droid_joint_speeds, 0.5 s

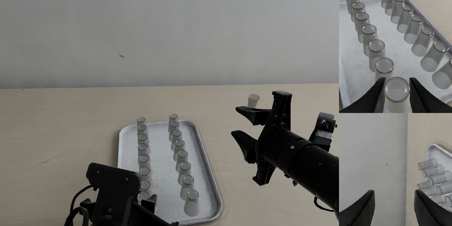R joints 23 91 -15 0 -55 100, 331 -154 175, 89 40 -22, -27 7 -96, 44. L joints -73 106 -30 -65 -45 16, 240 32 68, 77 -28 -57, -30 -95 7, 25. Camera 6 -21 462, 78 1 -63, 0 -100 -2

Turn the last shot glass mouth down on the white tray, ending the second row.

[0.00, 0.00, 0.00, 0.00, 0.00, 0.00, 0.55, 0.00, 0.03, -0.01, -0.01, -0.01, 0.10, 0.78]
